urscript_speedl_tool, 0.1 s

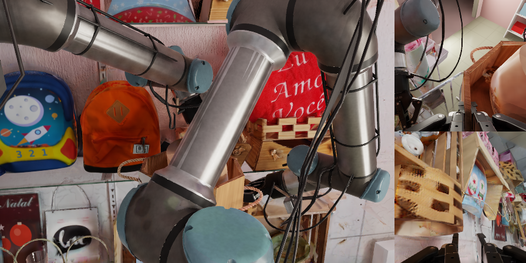R 125 506 951, -80 44 41, -46 0 -89, 29. L 53 332 818, 41 82 -41, -65 -6 -76, 10. Camera 432, 0 30 95, 100 0 0

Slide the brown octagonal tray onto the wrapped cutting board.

speedl(in_tool([0.004, 0.132, -0.255, -0.17, 0.13, -0.14]), a=5) # right
rq_move(167) # right
speedl(in_tool([0.018, -0.034, 0.027, 0.00, 0.00, 0.00]), a=5) # left
rq_move(255) # left
